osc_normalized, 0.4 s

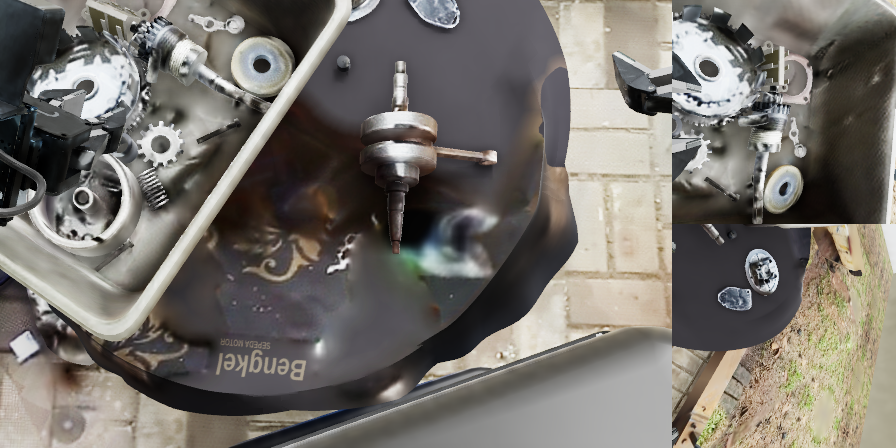R 360 -325 180, 79 21 -57, 27 -96 1, 107. L 467 156 91, 43 -39 -82, -68 -73 -1, 35. Camera 157 22 797, 20 -7 -98, -31 -95 0

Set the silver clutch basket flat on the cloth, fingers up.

[0.000, 0.000, 0.000, 0.000, 0.000, 0.000, -1.00, 0.118, -0.082, -0.209, -0.002, 0.004, -0.002, 0.36]
